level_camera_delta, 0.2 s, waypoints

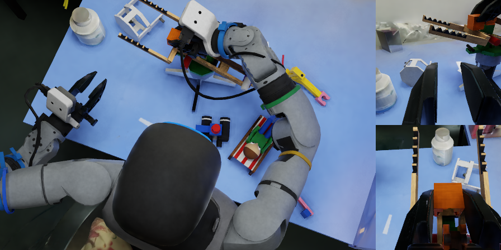R -24 801 363, -78 53 33, 39 2 92, 27. L -181 818 276, 60 2 80, 80 0 -61, 23. Camera 1008, 0 98 22, 100 0 0

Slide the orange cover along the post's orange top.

R503492504503502500473 L501500500500500500499
